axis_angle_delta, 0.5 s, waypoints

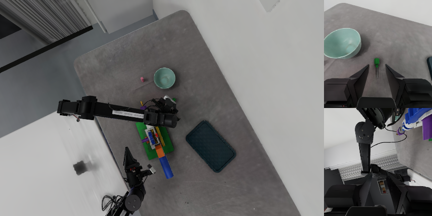R 231 -39 229, 22 97 5, -27 11 -96, 36. L 515 68 57, 63 28 -73, 40 -91 0, 42. Camera 413 -17 936, 5 10 -99, 88 -47 0

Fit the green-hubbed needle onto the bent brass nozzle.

right position: 0.0 0.0 0.0; gripper: 3.5
left position: 0.7 0.5 -0.8; rotation: 0.24 -0.59 0.77 3.5; gripper: 4.1
